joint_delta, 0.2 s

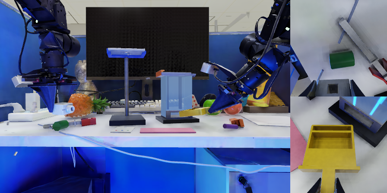R joints 2 101 57 -9 -34 -40, 412 -197 53, 46 56 -69, 79 -62 2, 14. L joints -12 119 99 -65 0 -86, 411 221 65, 6 -3 -100, 96 -27 7, 38. Camera -38 -13 99, 100 0 -2, 0 -100 -1

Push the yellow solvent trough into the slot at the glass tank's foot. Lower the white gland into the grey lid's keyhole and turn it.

R544473429645589644486 L498503499503493793489
